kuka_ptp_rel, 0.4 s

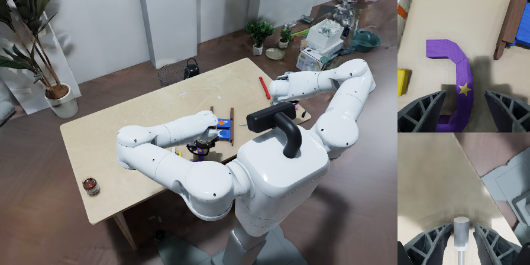R joints 11 -29 -49 -89 -134 -39 -37, 378 -369 18, -2 -4 -100, -87 49 0, 27. L joints 8 -59 20 -107 -143 14 63, 379 34 48, 25 -5 -97, -21 -98 0, 45. Camera -277 364 1099, 56 -27 -78, -43 -90 0

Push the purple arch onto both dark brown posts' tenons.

R: GRIP(27.9)
L: PTP_REL {A1 1.36, A2 -0.79, A3 0.75, A4 1.87, A5 1.52, A6 -0.16, A7 -1.42}
L: GRIP(44.4)
